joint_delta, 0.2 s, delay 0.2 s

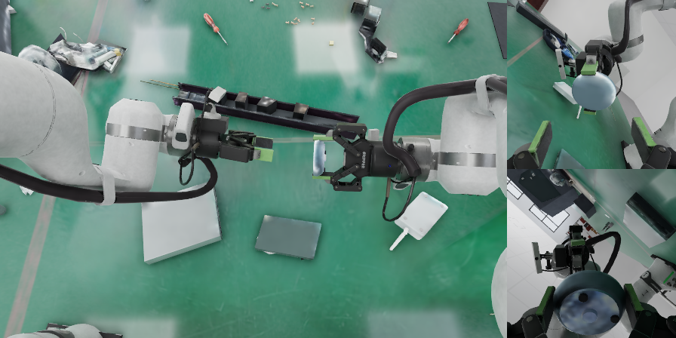R joints 26 16 -30 -135 85 90 -14, 465 -120 222, -1 98 -18, -69 -14 -71, 80. L joints -19 18 5 -133 -103 99 108, 465 -32 232, 2 -100 -6, -70 -5 71, 91. Camera 120 -39 851, 43 6 -90, 15 -99 0

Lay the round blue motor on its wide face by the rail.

R544499493576363681598460 L535426537442588482477500
